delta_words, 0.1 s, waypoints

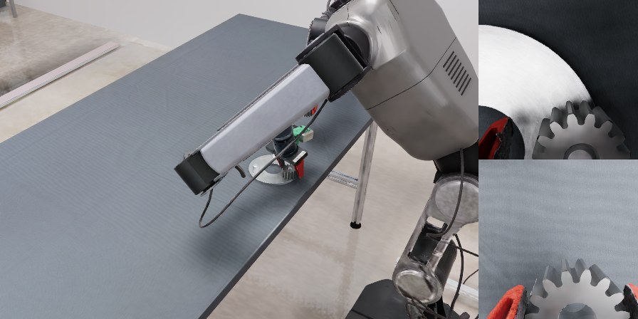R 198 762 1362, -18 94 -28, -84 0 54, 42. L 142 844 1173, 25 94 23, 68 0 -74, 62. Camera 874, 0 57 82, 100 0 0

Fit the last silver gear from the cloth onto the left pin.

R left 1 tipaway 0 close 14 L up 15 tipaway 0 open 1
